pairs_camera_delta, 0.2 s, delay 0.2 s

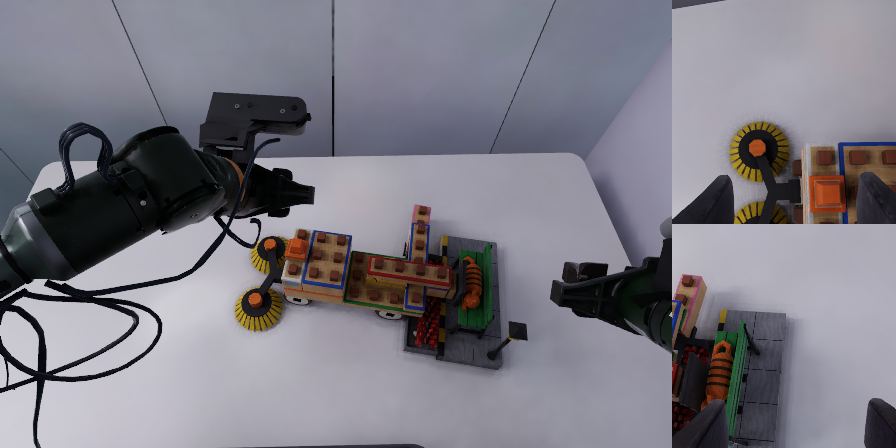R 293 56 465, 5 -18 98, 100 7 -4, 59. L -96 -43 544, 14 -4 99, 99 10 -13, 55. Camera 704, 0 -55 -83

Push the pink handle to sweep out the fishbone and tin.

R: grip=+2 | L: position x=-68 y=+11 z=-4 rotation rx=-3.2 ry=-2.9 rz=-1.6 grip=-1
